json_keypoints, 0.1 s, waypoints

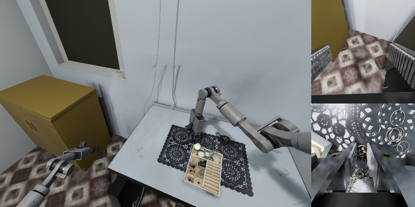R 593 -220 20, 0 0 -100, 99 17 0, 16. L 597 423 -67, 74 -3 -68, -1 -100 3, 81. Base. Camera 55 1 683, 81 0 -59, 0 -100 -1
{"right": {"points": [592.7, -220.0, 140.4, 574.9, -222.6, 20.4, 610.7, -216.6, 20.4]}, "left": {"points": [508.3, 426.5, 14.3, 596.2, 373.0, -65.4, 597.2, 473.5, -68.2]}, "base": [0.0, 0.0, 0.000]}

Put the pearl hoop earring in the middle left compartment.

{"right": {"points": [591.7, -223.3, 152.2, 576.1, -225.0, 32.0, 609.8, -219.1, 32.4]}, "left": {"points": [507.9, 426.5, 15.0, 595.8, 373.1, -64.7, 596.9, 473.7, -67.4]}, "base": [-0.3, 0.0, -0.001]}
